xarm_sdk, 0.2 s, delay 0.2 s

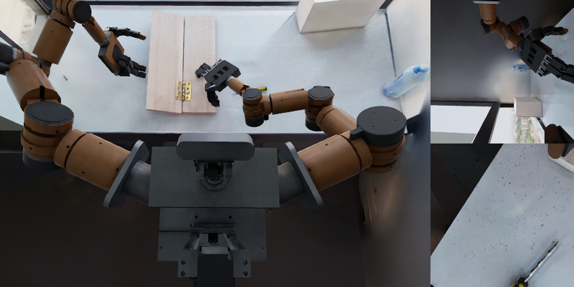R 377 -15 44, -42 -16 -90, -91 5 41, 150, tips -94 -45 167, -184 -202 103, -162 -227 95, -37 -90 43, -19 -109 35. L 517 310 191, 18 -98 0, -66 -12 -74, 151, tips -94 46 167, -184 208 113, -161 233 107, -37 91 42, -19 109 35. Camera -162 4 1267, 23 -1 -97, 0 -100 1
right.set_servo_cartesian([377.0, -15.1, 44.2, 155.2, -9.6, -88.8])
right.set_gripper_position(850)
right.move_thumb(-94.1, -45.5, 167.1)
right.move_index(-183.8, -202.0, 103.0)
right.move_middle(-162.4, -227.0, 95.2)
right.move_ring(-37.1, -90.3, 42.8)
right.move_little(-18.9, -109.1, 35.1)
left.set_servo_cartesian([516.7, 309.9, 191.0, -90.1, -42.3, -169.7])
left.set_gripper_position(850)
left.move_thumb(-94.5, 46.2, 166.8)
left.move_index(-183.9, 207.8, 113.1)
left.move_middle(-161.3, 232.5, 107.4)
left.move_ring(-37.3, 90.7, 41.9)
left.move_little(-18.6, 109.2, 35.1)

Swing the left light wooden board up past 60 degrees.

right.set_servo_cartesian([376.9, -15.0, 44.2, 155.2, -9.6, -88.7])
right.move_thumb(-94.0, -45.7, 167.0)
right.move_index(-184.1, -202.4, 103.2)
right.move_middle(-162.6, -227.3, 95.4)
right.move_ring(-37.5, -90.6, 42.0)
right.move_little(-19.3, -109.3, 34.3)
left.set_servo_cartesian([516.2, 312.3, 179.1, -81.0, -43.5, -175.6])
left.move_thumb(-94.1, 46.1, 166.8)
left.move_index(-183.8, 207.7, 113.3)
left.move_middle(-161.5, 232.6, 107.1)
left.move_ring(-37.3, 90.8, 41.8)
left.move_little(-18.7, 109.2, 35.0)
